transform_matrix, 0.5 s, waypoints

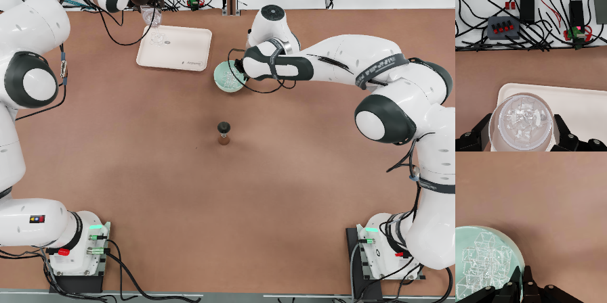R 601 -56 57, 3 16 -99, -18 -97 -17, 6. L 829 322 174, 35 -2 -94, -3 -100 0, 74. Camera -62 -7 1060, 33 2 -95, 1 -100 -2
right matrix: 0.982 -0.185 0.035 0.601 -0.188 -0.968 0.165 -0.056 0.003 -0.168 -0.986 0.057; gripper: 0.006
left matrix: 0.935 -0.035 0.352 0.829 -0.032 -0.999 -0.015 0.322 0.352 0.003 -0.936 0.174; gripper: 0.074

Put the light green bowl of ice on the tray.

right matrix: 0.982 -0.186 0.027 0.601 -0.188 -0.968 0.165 -0.056 -0.004 -0.167 -0.986 0.052; gripper: 0.029
left matrix: 0.939 -0.035 0.342 0.827 -0.032 -0.999 -0.015 0.324 0.342 0.003 -0.940 0.169; gripper: 0.089
